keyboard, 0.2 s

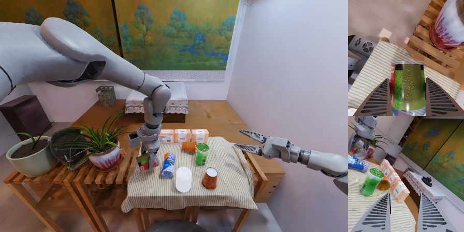R 351 474 576, -72 18 67, 47 -58 67, 74. L -134 566 502, -19 98 7, -49 -16 85, 85. Base. Camera 646, 1 51 86, 100 -1 0

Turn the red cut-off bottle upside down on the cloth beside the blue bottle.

L> r3 w2 x3
